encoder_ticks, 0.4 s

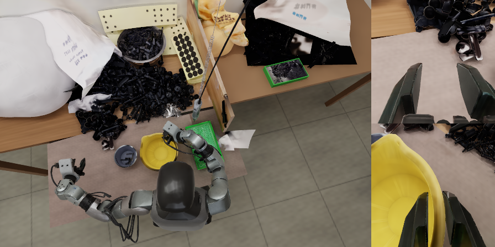R joints -66 -12 24 -1 33 75 25, 302 84 123, 22 73 -65, 87 -44 -21, 14. L joints 9 56 68 18 -12 39 -67, 173 477 143, 82 7 -57, 8 -100 0, 39. Camera 18 -8 1108, 34 -1 -94, 1 -100 1
1300,1917,2326,2039,2419,2899,2337,14,2148,2683,2819,2251,1913,2491,1282,39

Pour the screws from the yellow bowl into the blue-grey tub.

1316,1907,2357,2130,2416,2835,2387,0,2148,2683,2819,2251,1913,2491,1282,40
